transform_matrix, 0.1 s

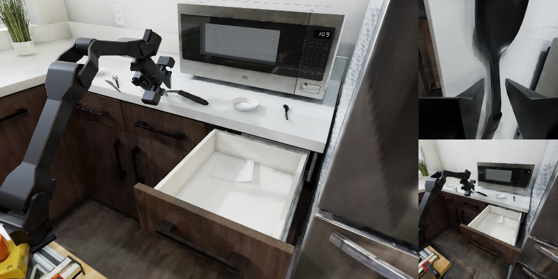R 587 178 22, 64 9 -77, 74 20 64, 29. Camera -62 -500 391, 68 50 -53, 60 -80 2
matrix: -0.210 0.742 0.636 0.587 0.976 0.197 0.092 0.178 -0.057 0.641 -0.766 0.022; gripper: 0.029

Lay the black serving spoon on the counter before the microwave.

matrix: -0.210 0.743 0.636 0.586 0.976 0.197 0.092 0.178 -0.057 0.640 -0.766 0.022; gripper: 0.028
